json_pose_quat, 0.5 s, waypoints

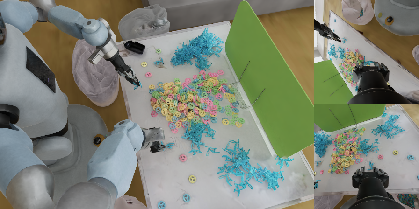R 446 -173 59, 45 16 -88, -9 -97 -22, 39. L 382 125 70, 41 -36 -84, -49 69 -53, 48. Camera 344 -481 1005, 11 45 -89, 97 -23 0
{"right": {"position": [0.446, -0.173, 0.059], "rotation": [0.096, -0.967, 0.067, -0.225], "gripper": 0.039}, "left": {"position": [0.382, 0.125, 0.070], "rotation": [0.141, -0.307, 0.909, -0.245], "gripper": 0.048}}

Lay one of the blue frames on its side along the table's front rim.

{"right": {"position": [0.452, -0.177, 0.046], "rotation": [-0.041, -0.962, 0.115, -0.246], "gripper": 0.040}, "left": {"position": [0.382, 0.136, 0.053], "rotation": [0.242, -0.221, 0.937, -0.118], "gripper": 0.036}}
